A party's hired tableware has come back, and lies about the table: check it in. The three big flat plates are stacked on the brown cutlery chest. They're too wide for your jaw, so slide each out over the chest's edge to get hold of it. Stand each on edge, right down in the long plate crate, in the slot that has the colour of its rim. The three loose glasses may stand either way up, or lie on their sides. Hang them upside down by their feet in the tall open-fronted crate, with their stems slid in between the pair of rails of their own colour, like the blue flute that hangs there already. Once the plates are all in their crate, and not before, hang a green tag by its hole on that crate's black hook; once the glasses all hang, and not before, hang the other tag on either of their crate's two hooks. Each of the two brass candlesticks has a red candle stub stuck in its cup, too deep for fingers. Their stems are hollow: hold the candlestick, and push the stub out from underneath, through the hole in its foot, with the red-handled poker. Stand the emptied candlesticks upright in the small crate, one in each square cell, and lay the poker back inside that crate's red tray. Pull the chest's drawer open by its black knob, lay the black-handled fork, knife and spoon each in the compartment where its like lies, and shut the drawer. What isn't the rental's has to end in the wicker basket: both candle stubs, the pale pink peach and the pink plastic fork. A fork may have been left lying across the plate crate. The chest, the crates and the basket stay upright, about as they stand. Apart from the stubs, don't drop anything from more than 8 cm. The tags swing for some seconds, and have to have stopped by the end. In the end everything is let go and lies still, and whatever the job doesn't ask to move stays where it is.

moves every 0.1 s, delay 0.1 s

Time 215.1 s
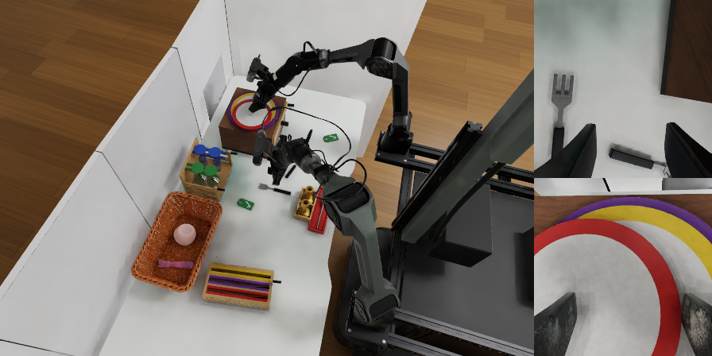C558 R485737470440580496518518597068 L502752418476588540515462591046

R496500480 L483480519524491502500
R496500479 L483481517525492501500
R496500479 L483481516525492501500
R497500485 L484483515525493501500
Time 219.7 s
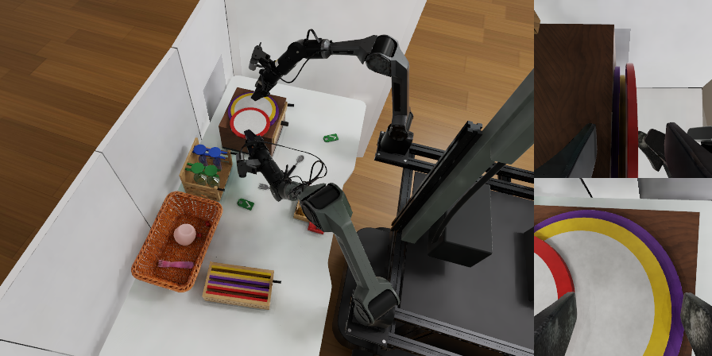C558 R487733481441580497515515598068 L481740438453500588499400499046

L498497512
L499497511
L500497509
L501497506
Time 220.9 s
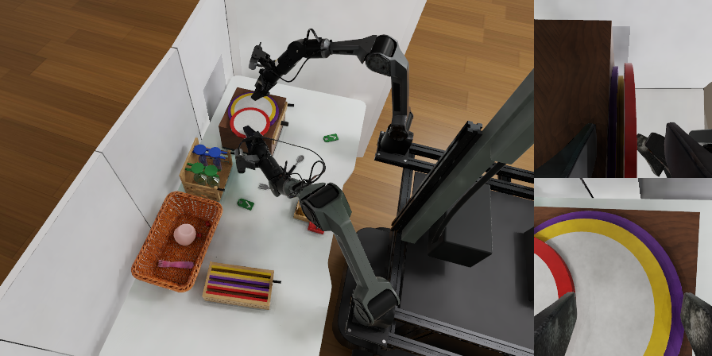C558 R487733481441580496516517597068 L480739442453500588499400499046

hold
L500499500500501500460
L500499500500501500460
L500499500500501500468
L499500500500500500488
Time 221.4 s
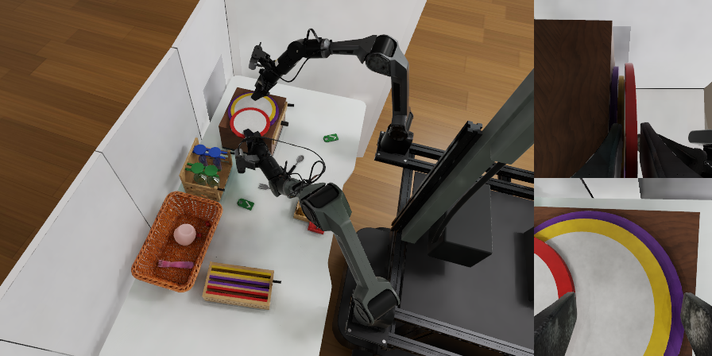C558 R487733481441580496516517597068 L480740442453500588498400499009

L499499500500500500495
L499499500500500501495
L500499500500500501495
hold
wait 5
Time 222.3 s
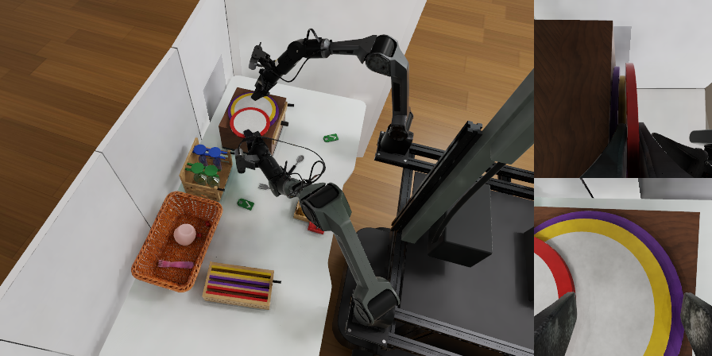C558 R487733481441580496516517597068 L480740442453500588499400500006

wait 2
L503490492
L507482484
L510477471
L510473464499498501495
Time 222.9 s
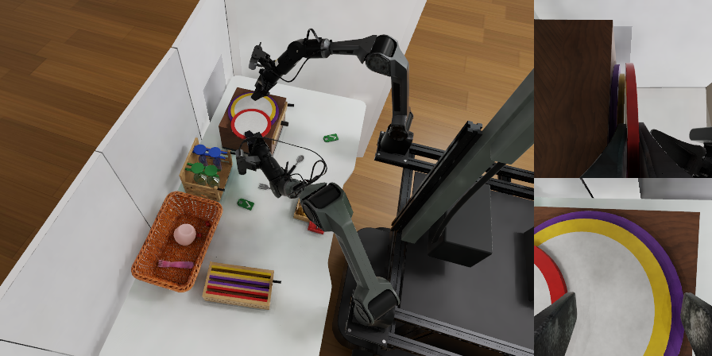C558 R487733481441580496516517597068 L482739439454502589498400502006

L502468462496497503495
L494465462492495505495
L491472471493495505495
L487477471489495505495
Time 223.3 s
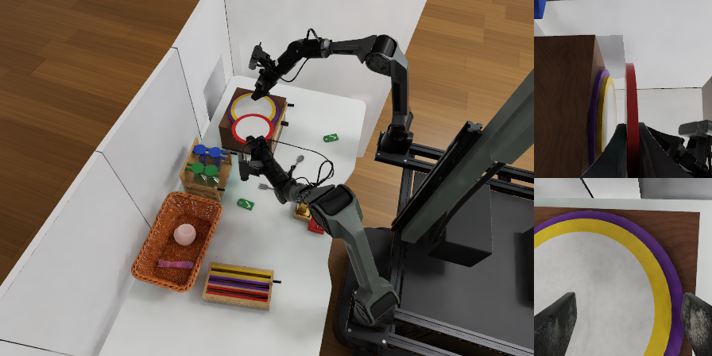C558 R487733481441580496516517597068 L482731428451506587501400508006

L483482468486494505495
L486486473487495504495
R500504500 L484487469485495504495
R499508501 L482488465484494505495
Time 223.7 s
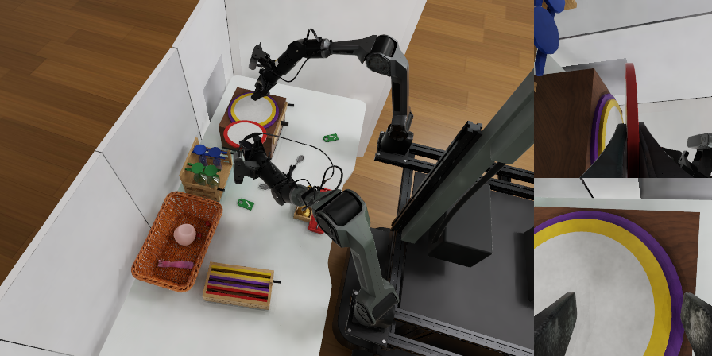C558 R487733481441580496515517597068 L477726419446515583506403522006

R499508501 L486491470486495504495
R500510501 L486490468486496504495
R500511501 L485490463484495504495
R500511501 L488491466486495503495
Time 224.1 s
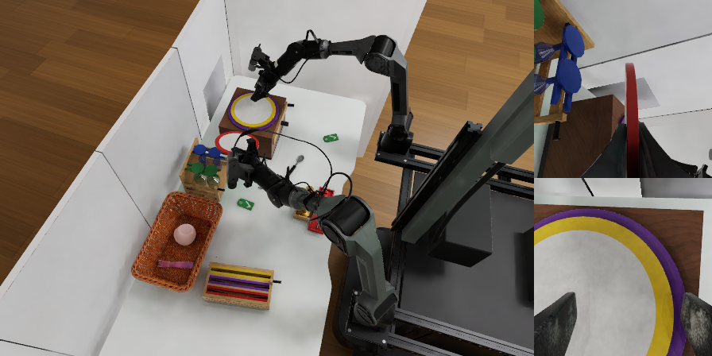C558 R486734481441580495515517597068 L472723410442526577510408539006

R501511501 L489491463485496503495
R501511501 L489491460485496503495
R501511501 L490492461486496502495
R500508502 L491492459485496502495
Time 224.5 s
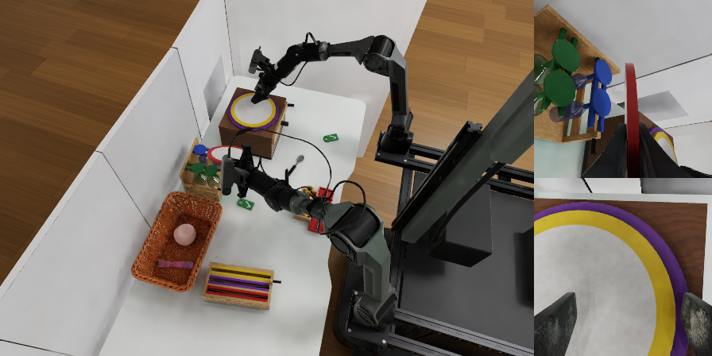C558 R486737481441580495515517597068 L467721398438537569511417554006

R501505502 L492492457484497502495
R501503501 L494493458485497502495
R501503501 L496495456485497501495
R501503501 L497497455484498501495
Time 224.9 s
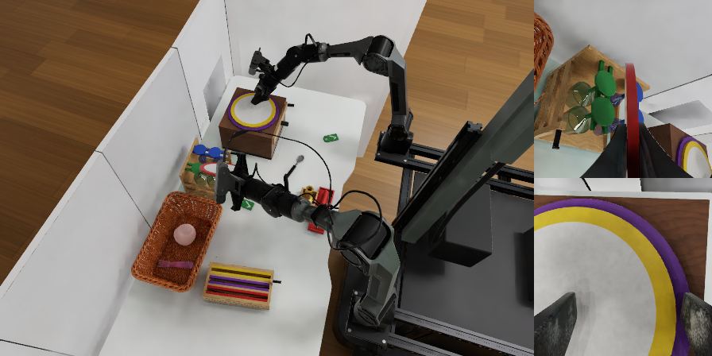C558 R486738481441580495515517597068 L464718385434546560512428568006

R501503501 L499498455484498500495
L500499454484498500495
L502499454483499499495
L503500453483499499495
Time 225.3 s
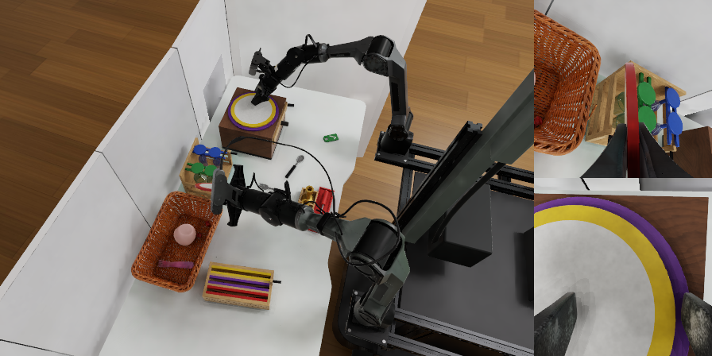C558 R487739481440580495515517597068 L462718371433555550511441580006

L506501453484500498495
L508501453485499497495
L510502453485500497495
L509502467490500497495
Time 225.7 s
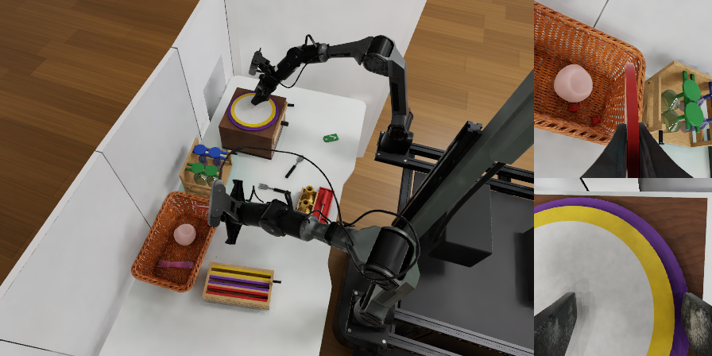C558 R487739481440580496515517597068 L463718356434564539511457590006

L510504467490500497495
L511507464489500496495
L513509459487500495495
L511507468491500496495
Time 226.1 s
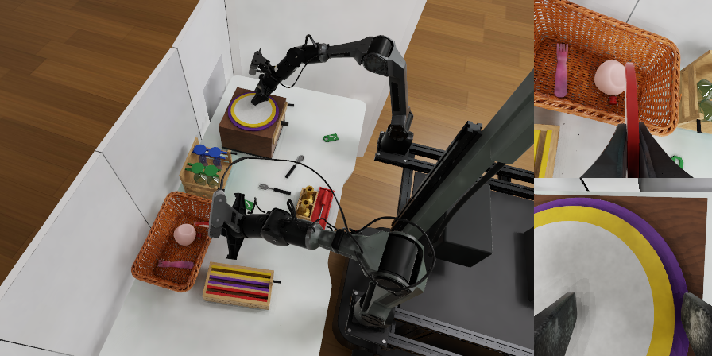C558 R487739481440580496515517597068 L465719344436571530511469595006

L512509469491500496495
L513511466490501495495
L515514460488501494495
L513511469491500495495
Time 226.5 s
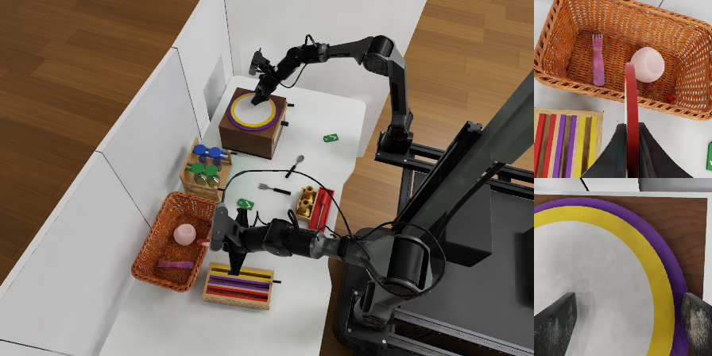C558 R487739481440580496515517597068 L467721333439576522511481598006

L513511472492500495495
L513512474493500496495
L513512473492501496495
L512512475493501496495
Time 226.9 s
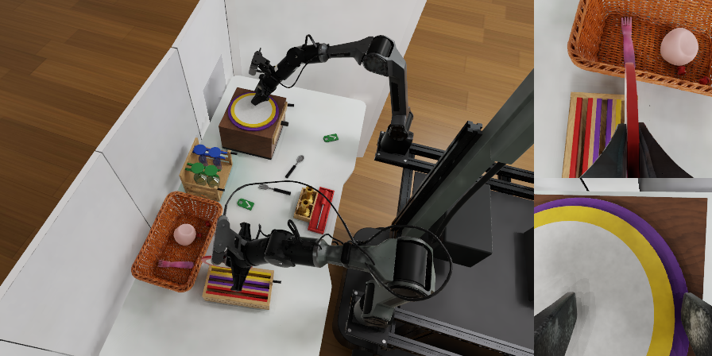C558 R487739481440580496515517597068 L470725324442580515510489599006

L510508483495501497495
L509506487496501497495
L509506489497500497495
L509507489497500497495
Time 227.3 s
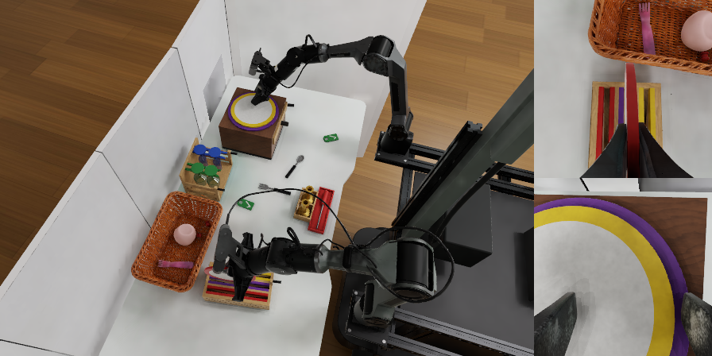C558 R487739481440580496515517597068 L472727318445583511512495599006

L509507490497500497495
L508506490498500498495
L508506490498500498495
L508506491498500498495
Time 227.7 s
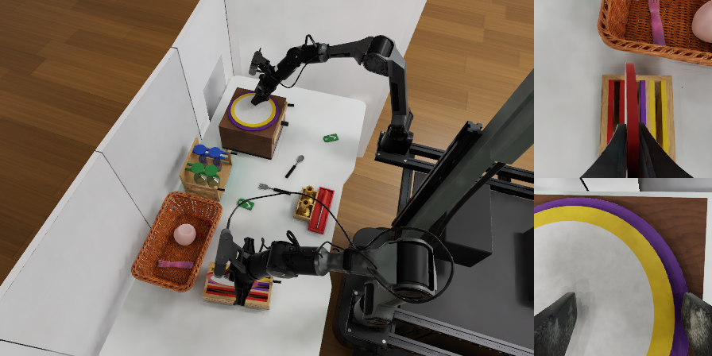C558 R487739481440580496515517597068 L473729315446584508512498599006

L507504493
L506502496
L505501498
L505500499
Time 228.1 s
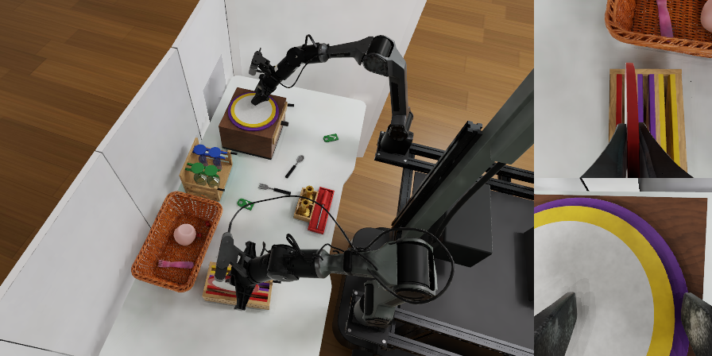C558 R487739481440580496515517597068 L474730313447585507513500599006

L505500499
L504501499
L503501500
hold
